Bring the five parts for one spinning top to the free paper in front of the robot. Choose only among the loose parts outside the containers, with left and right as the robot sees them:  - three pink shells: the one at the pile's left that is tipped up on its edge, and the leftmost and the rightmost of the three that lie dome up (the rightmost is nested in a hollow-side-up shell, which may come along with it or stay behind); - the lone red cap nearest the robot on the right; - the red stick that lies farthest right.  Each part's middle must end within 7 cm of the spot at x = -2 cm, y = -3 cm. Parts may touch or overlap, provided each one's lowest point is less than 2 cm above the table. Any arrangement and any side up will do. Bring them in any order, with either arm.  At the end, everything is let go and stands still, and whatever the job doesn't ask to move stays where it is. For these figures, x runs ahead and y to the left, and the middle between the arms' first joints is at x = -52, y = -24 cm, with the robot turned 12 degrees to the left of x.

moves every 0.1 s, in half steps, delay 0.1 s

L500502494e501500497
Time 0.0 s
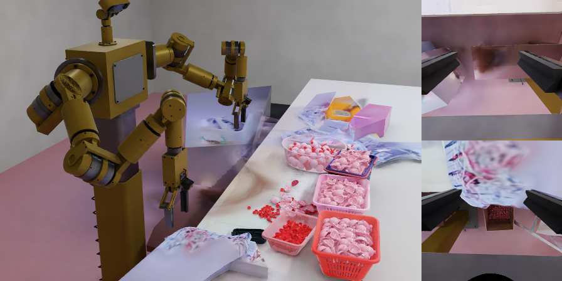C520 R474688574502600500462500407092e426637556 L535690807499600500464500407091e524644850

R507496502 L500504472495506504500e505500490
R507496502 L503506445490512508500e507500478
R504496500 L504508419486514509500e512500464
R503496501 L508510395483516511500e514498452
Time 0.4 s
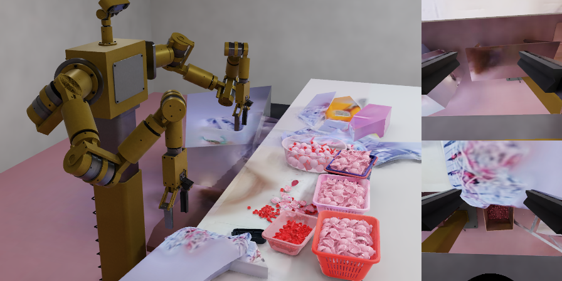C520 R474688574501600499462500408092e426637556 L535692799495600495459493409091e525644847

R504496500 L512512376481520511500e515496443
L516514360480524510500e518492434
L523514349479524508500e517488425
L530514346478524504500e515486420
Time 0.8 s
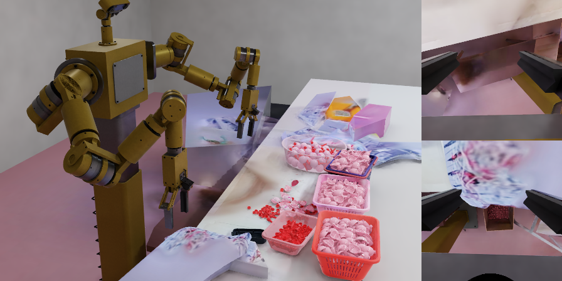C520 R474688574501600499462500408092e426637556 L539695772486597482447477418091e528643835

L539516347478524498500e511484419
L546518347480524492500e509478416
L555520354483524487500e506474412
L562520368485522482500e501472416
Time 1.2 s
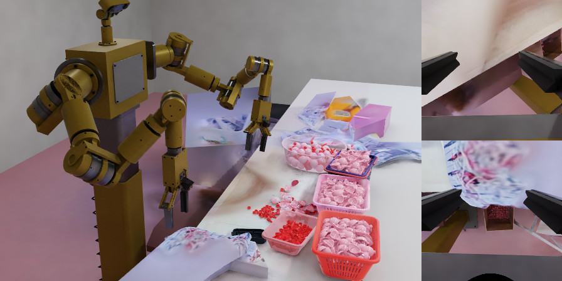C520 R474688574502600499462500408092e426637556 L549699739485594470432468434091e530639819

L567516377487522477500e498468420
L572516395493520475500e494466421
L573510409494520472500e492466426
L573504422496520472500e488468434
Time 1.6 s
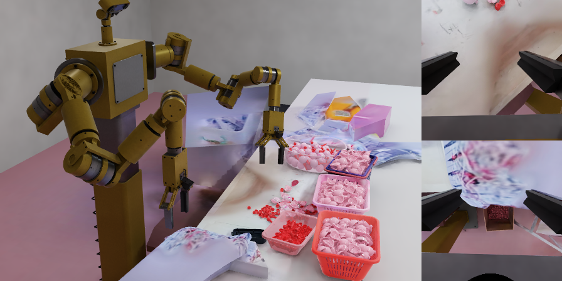C520 R474688574502600499462500408092e426637556 L565704715496593464417477449091e530633802

L571500438498518473500e489470440
L562496449499514475500e488472451
L553492463501512478500e491478463
L540492477502510482500e491484471
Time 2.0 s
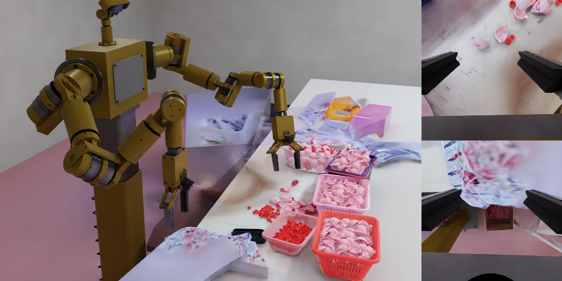C520 R474688574502600499462500408092e426637556 L579704703510592462409494460091e527628791

L522492485501504491500e494490485
L506496493e499496496
L501496497
hold
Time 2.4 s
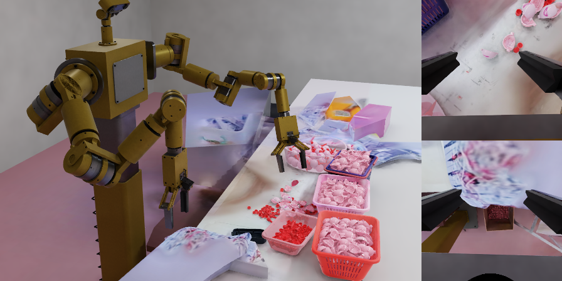C520 R474688574502600499462500408092e426637556 L584704701515592463407500463091e526626787

hold
hold
R500500500500500500460 L500500500500500500460
R500500500500500500460 L500500500499500498460
R500500500500500500460 L500500500500500500463
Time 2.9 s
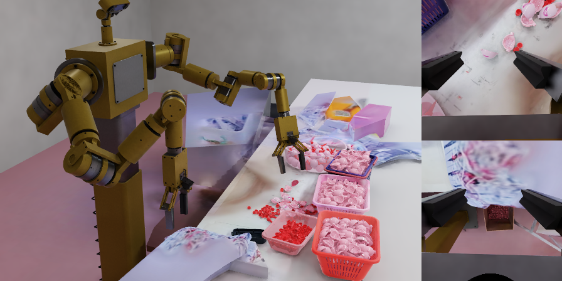C520 R474688574502600499462500408072e426637556 L583703700515591462407500463071e526626787

R500500500500500500460 L497502499500502500482
R500500500500500500475
R500500500500500500488
hold
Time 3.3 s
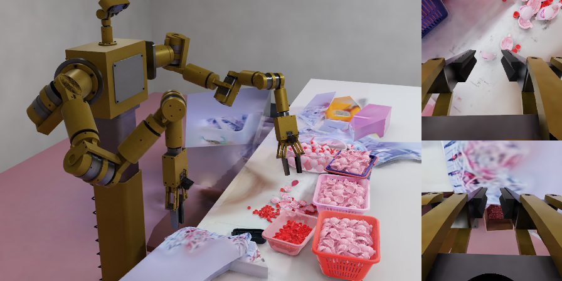C520 R474688574502600499462500408020e426637556 L583703700515591462407500464043e526626787

hold
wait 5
L502514495498500501500e497506497
L506538483494500500500e489518493
L506544481495498498500e489522493
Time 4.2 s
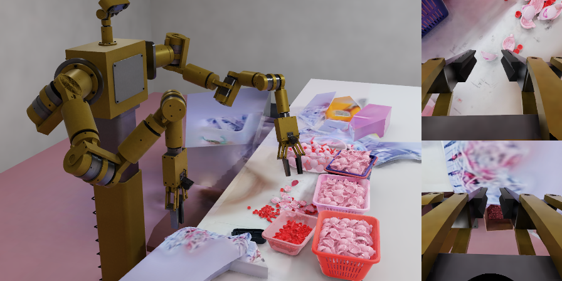C520 R474688574502600499462500408020e426637556 L585705699516591461407500464043e526626787

L499528492e492514496
L498510501
hold
hold
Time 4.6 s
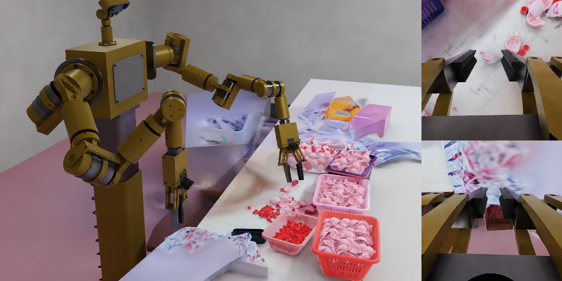C520 R474688574502600499462500408020e426637556 L585710698517590460407500462043e525629787

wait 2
L499506498
L499514496
L496516495499502503500
L497510497
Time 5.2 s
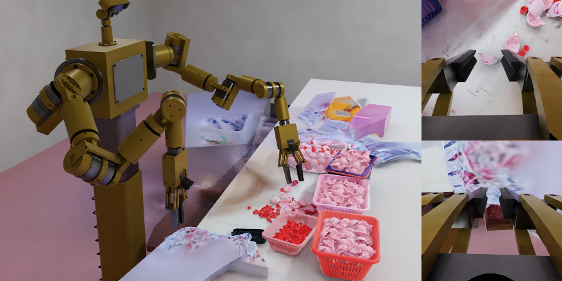C520 R474688574502600499462500408020e426637556 L585712698516590460407500463043e524630786

L499504498
L499504498
L499502498500500500494
L499500498500500500494
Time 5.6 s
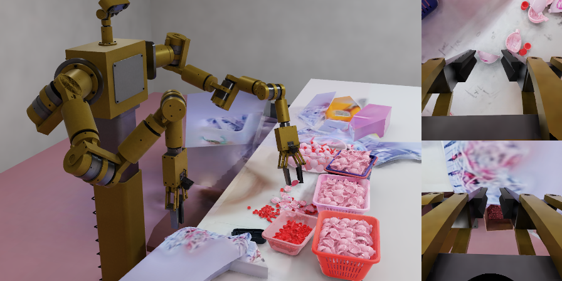C520 R474688574502600499462500408020e426637556 L585713698516590460407500463042e524629785

L500500500500500500489
L500500500500500500489
L500500500500500500489
L500500500500500500489
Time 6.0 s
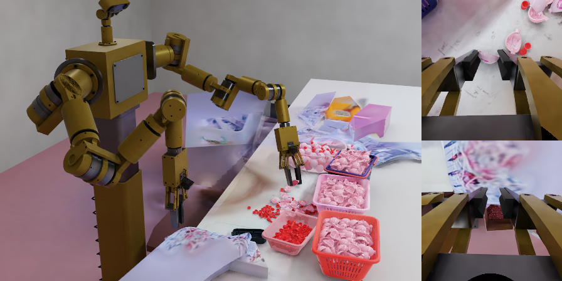C520 R474688574502600499462500408020e426637556 L585713698516590460407500463029e523629785

L500500500500500500489
L500500500500500500494
L499500498500500500494
L501488502500500500494
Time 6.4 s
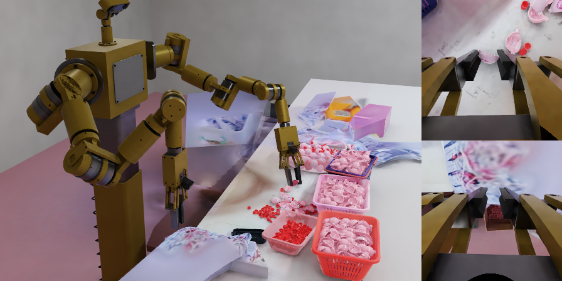C520 R474688574502600499462500408020e426637556 L585713698516590460407500463028e524629785

L498476505500500500504
L500470504
L502472506
L501478504
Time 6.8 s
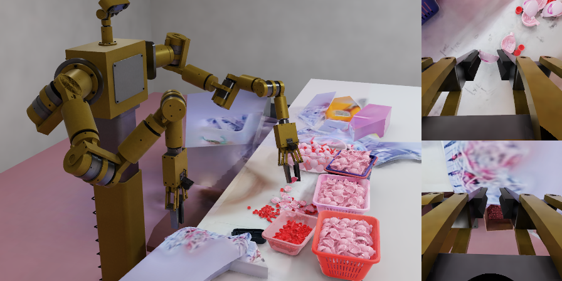C520 R474688574502600499462500408020e426637556 L583709698515590460407499464028e525629787

L501490502
hold
hold
hold
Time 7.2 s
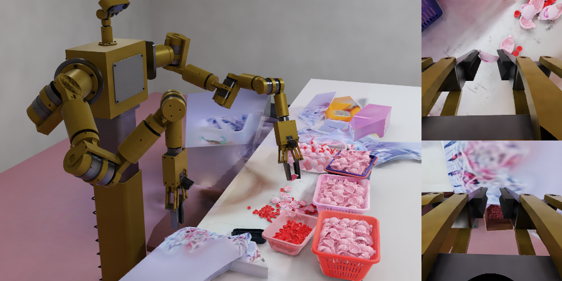C520 R474688574502600499462500408020e426637556 L583707698515590459407499464028e525629788

L490500502e501504502
L460504502506498504500e497510503
L423512505512498508500e493514498
L400512511514496510500e492522501
L391512521516494509500e491528503
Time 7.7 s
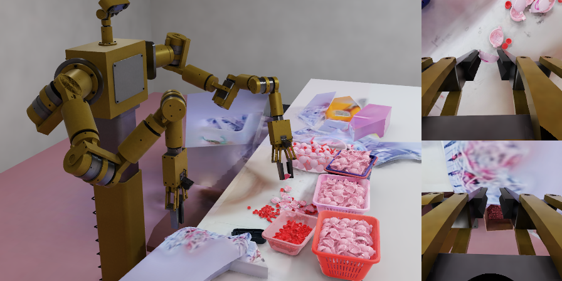C520 R474688574502600499462500408020e426637556 L573708700513593465408497460028e525631789

L396508530517492506500e489528504
L410504533516492503500e491524503
L433502527510494498500e491522503
L459500517506496498500e493516505
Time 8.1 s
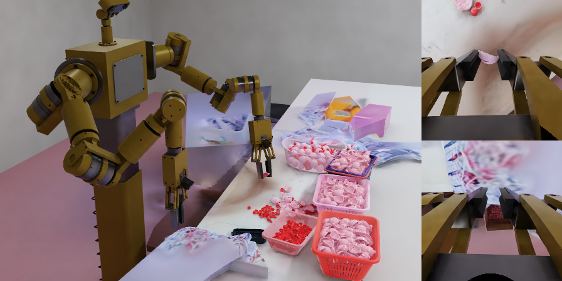C520 R474688574502600499462500408020e426637556 L553708706511597477412499453028e523636789

L483502506e498506501
L496502501
hold
hold
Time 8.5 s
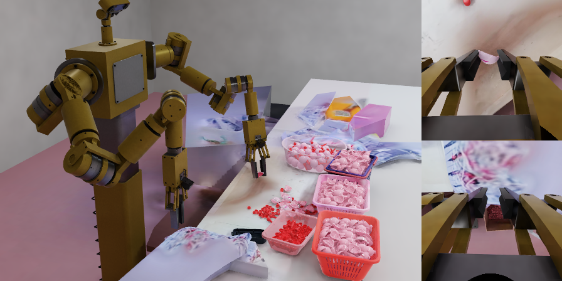C520 R474688574502600499462500408020e426637556 L550709707512597478412500452028e522637790

hold
L498510501
L500520500
L498522501
L499516503
L500512500
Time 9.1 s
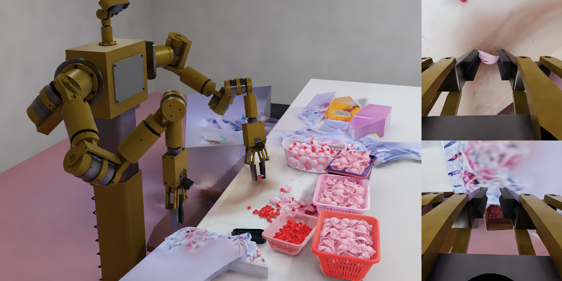C520 R474688574502600499462500408020e426637556 L549712707512597478412500452028e522639790

L500508500500500500519
L501504502500500500519
L501502502501500502514
L500500500
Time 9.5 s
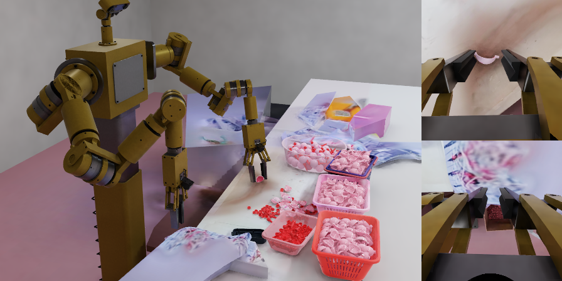C520 R474688574502600499462500408020e426637556 L549713707512597478412500452044e521640790

hold
hold
hold
L500488500
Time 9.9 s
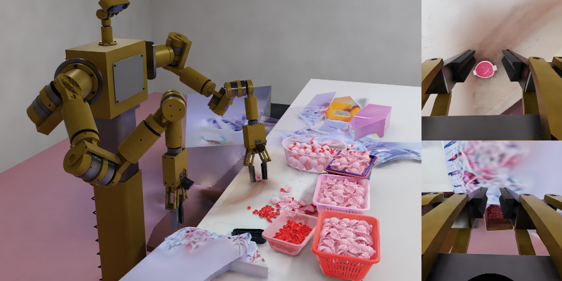C520 R474688574502600499462500408020e426637556 L549713708511597479412500452045e522639790

L500476500
L502470499
L502470499
L501470497
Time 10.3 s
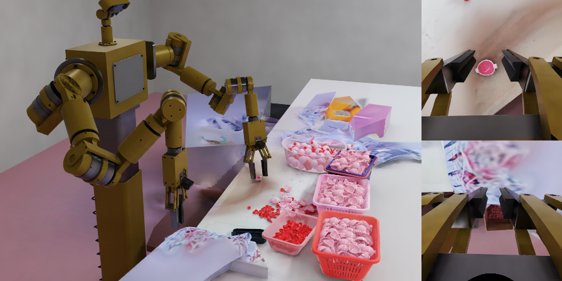C520 R474688574502600499462500408020e426637556 L550709708511597479412500452045e522637790

L499476498
L499486498
L499496498
hold
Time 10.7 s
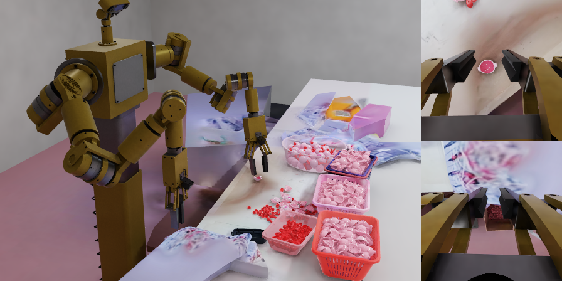C520 R474688574502600499462500408020e426637556 L550706708512597479412500452045e523635789

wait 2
L497494514501496502500e503502508
L487482552505484507500e512506526
L480466595506470511500e519508546
L483454628507462508500e524512564
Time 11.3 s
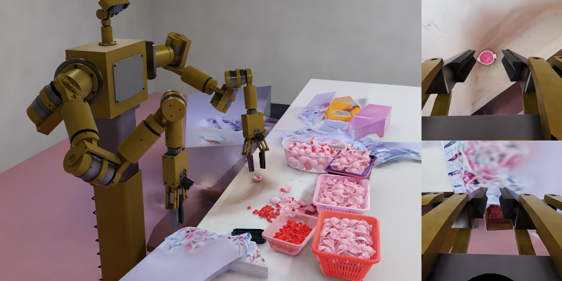C520 R474688574502600499462500408020e426637556 L547702715510598482417498444045e524636792

L493452641508462505500e521512567
L502458625509468501500e516508556
L505474583506478498500e510504539
L504490533501492497500e504502518
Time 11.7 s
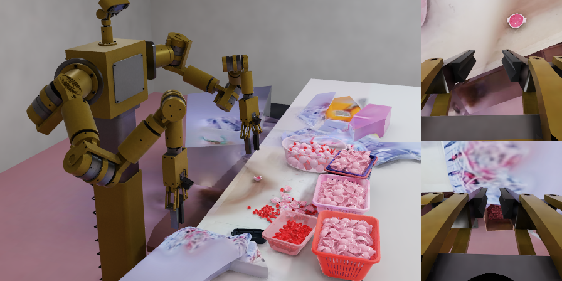C520 R474688574502600499462500408020e426637556 L545693741510599491434500425045e528638803

L502498506
hold
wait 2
R508502505502502499500e503502503
R533508520505506496500e514504514
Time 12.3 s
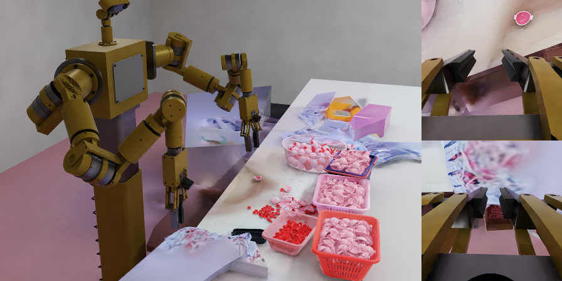C520 R474688574502600500462500408020e427637557 L545693743511599491436501423045e528638805

R563514538509512495500e530506529
R589518557512518493500e545506547
R615522575512522493500e558504564
R629528589511522494500e568500579
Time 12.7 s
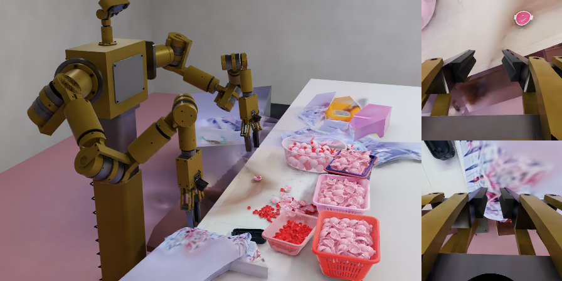C520 R490692582506600505451508413020e433638563 L545693743511599491436501423045e528638805

R630528599508520493500e569492589
R631530605504520494500e571484600
R624532605496518495500e571474610
R612528606490512495500e564464615
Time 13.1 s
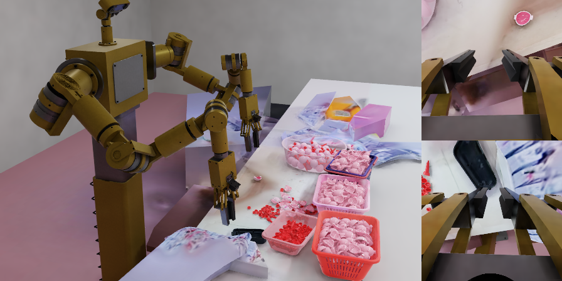C520 R517699599512599506437512423020e447636582 L545693743511599491436501423045e528638805

R599520602485508493500e554456617
R590510593479504489500e545452616
R579500582474500488500e533450612
R568490569474496488500e524448604
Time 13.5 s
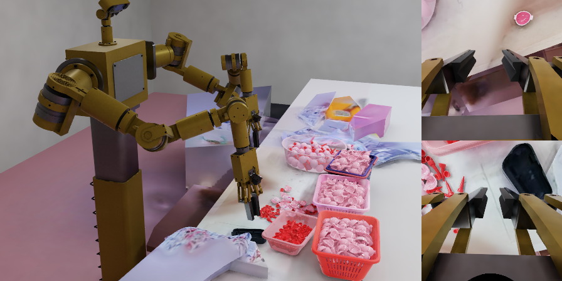C520 R538704616519598491432506427020e458628604 L545693743511599491436501423045e528638805

R552484555476494487500e513454587
R545478547478494487500e507462570
R533480532483494489500e502470552
R519484523491496493500e500484528
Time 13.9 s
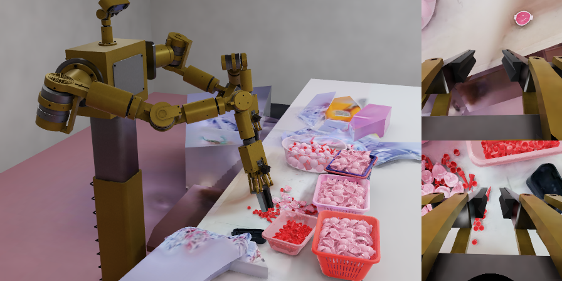C520 R549701625528593475435500424020e461619621 L545693743511599491436501423045e528638805

R507492508e500494513
hold
hold
hold
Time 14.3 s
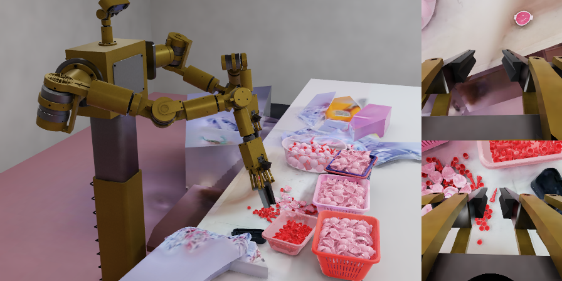C520 R551700627531591473435499424020e461618624 L545693743511599491436501423045e528638805

hold
R507522495e498510501
R516564486498500494500e493534498
R510578486498500494500e490544491
R501544487e495524493
R498512494
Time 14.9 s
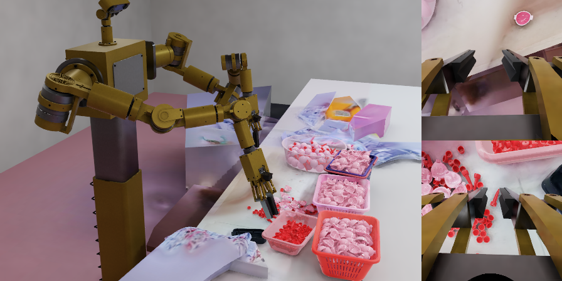C520 R553710625534590472436500423020e460622624 L545693743511599491436501423045e528638805

hold
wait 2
R501506502
R501510504
R501510502
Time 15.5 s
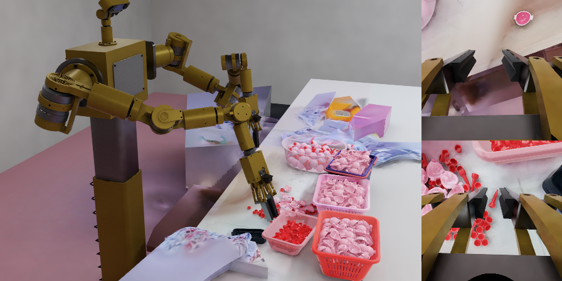C520 R553711624534590472436500424020e460623624 L545693743511599491436501423045e528638805

R501510502
R500508500
R498506501
R501502502499500498494
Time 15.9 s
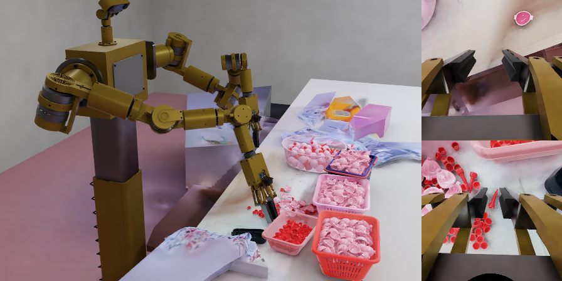C520 R554713624534590471435500424020e459623625 L545693743511599491436501423045e528638805

R501500502499500498494
R500502500500500500490
R499500498500500500492
R500498500500500500494
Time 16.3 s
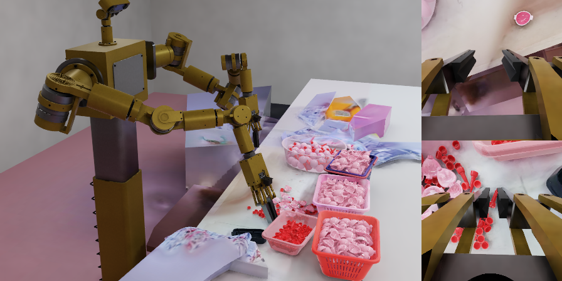C520 R554713625534589471435500424009e459624625 L545693743511599491436501423045e528638805

R500500500500500500495
R500500500500500500495
R500500500500500500495
R498488501500500500504
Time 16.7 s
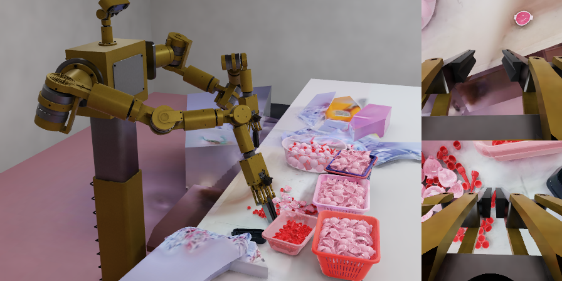C520 R554713625534589471435500424006e459624625 L545693743511599491436501423045e528638805

R499476503
R500472500
R502470499
R502472499
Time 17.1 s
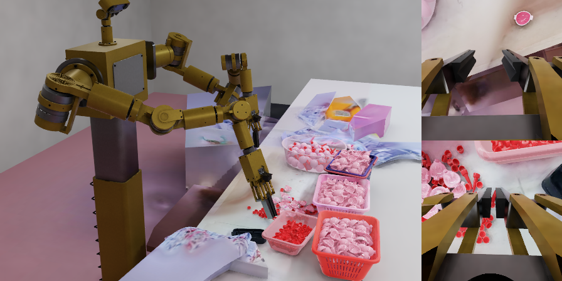C520 R553709625534590471436500424006e459623624 L545693743511599491436501423045e528638805

R500470500
R500474500
R502486499
R500496500
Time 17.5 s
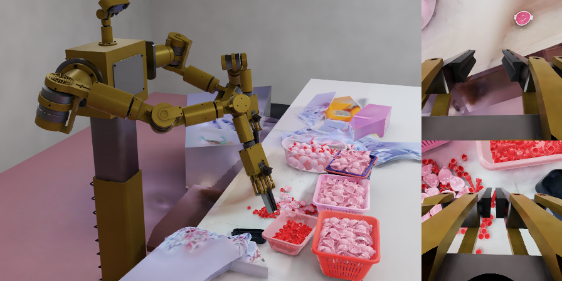C520 R553704626534589471435500424006e460622623 L545693743511599491436501423045e528638805

hold
hold
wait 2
R501504542500486500500e499502513
R497516654499450503500e491512544
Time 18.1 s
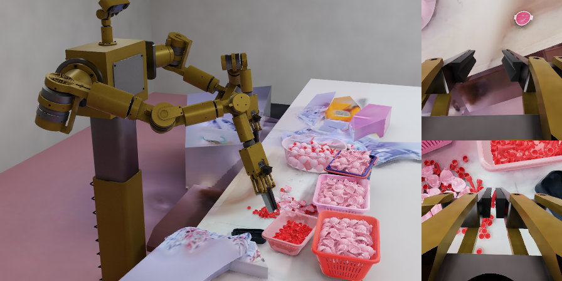C520 R553703627535589472437500423006e460622625 L545693743511599491436501423045e528638805

R475524774498414501500e482522577
R435526848500394500500e471530590
R447516709498436501500e480518556
R435508676499448498500e481512547
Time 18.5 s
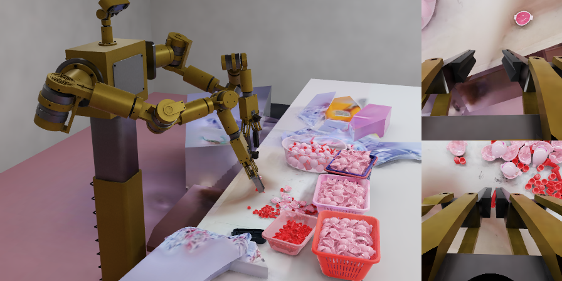C520 R547708678544590495490499401006e456626636 L545693743511599491436501423045e528638805

R436504660501450497500e483512536
R460502587502476499500e489506523
R491502516
hold
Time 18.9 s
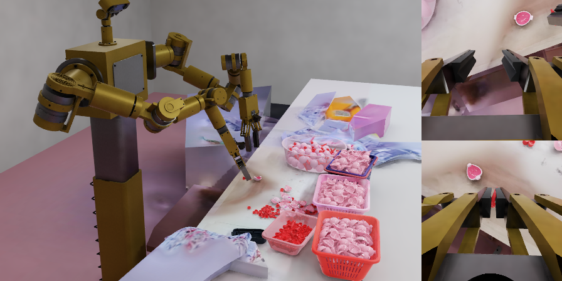C520 R538708702545589506515500401006e454627643 L545693743511599491436501423045e528638805

hold
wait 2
R500510500
R500518500
R498520501
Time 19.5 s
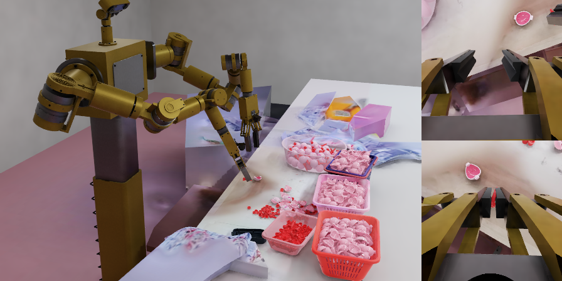C520 R538709702545589506515500401006e454628643 L545693743511599491436501423045e528638805

R498514501
R498510501
R500512500
R500508500500500500520
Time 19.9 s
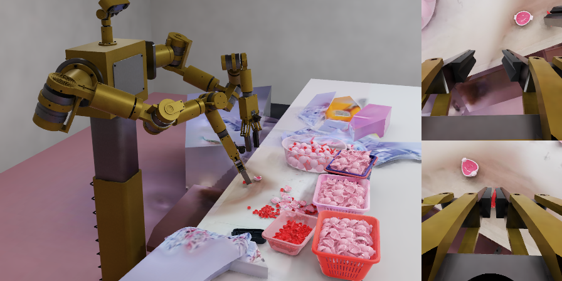C520 R538712701545589506514499401006e453629643 L545693743511599491436501423045e528638805

R498502501500500500520
R498500501500500500515
hold
hold
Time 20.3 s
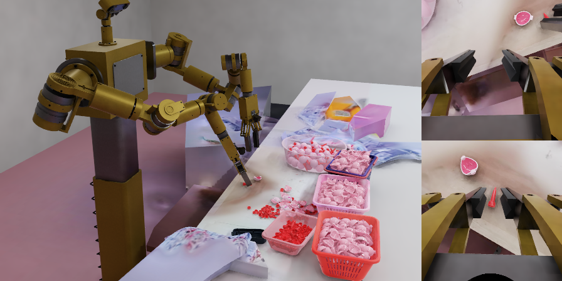C520 R538713701545589506514499401024e453629643 L545693743511599491436501423045e528638805

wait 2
R500488500
R500476500
R502476499
R502474499500498500494
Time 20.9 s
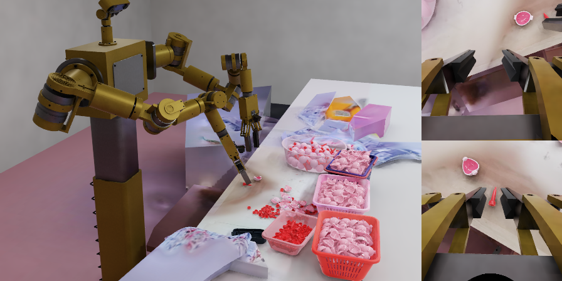C520 R537711701545589506515499401024e453628643 L545693743511599491436501423045e528638805

R502470499500500500494
R504482499500500500495
R503494501
hold
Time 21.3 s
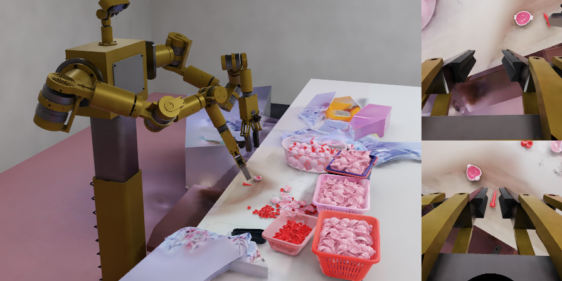C520 R538706702544589506515499401018e454627642 L545693743511599491436501423045e528638805

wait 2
R500504477499500503500e503502486
R502512414494498513500e514500452
R502514344489496523500e524494414
R497506303491496527500e526490386
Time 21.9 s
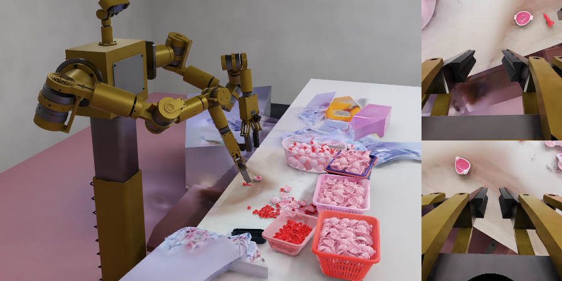C520 R537708691538592505518498402018e456626636 L545693743511599491436501423045e528638805

R493490302497496527500e519488378
R490480333501496521500e512486393
R492482392502498512500e503490427
R499492451e501494468
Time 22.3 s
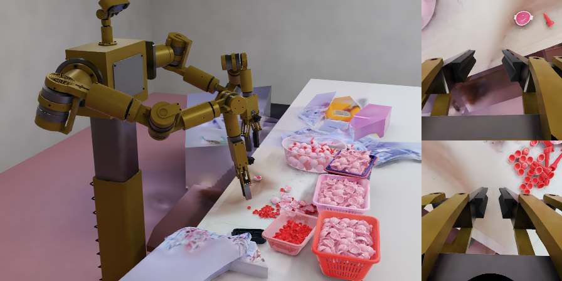C520 R534707656520598504524499403018e459624616 L545693743511599491436501423045e528638805

R502498489
hold
hold
hold
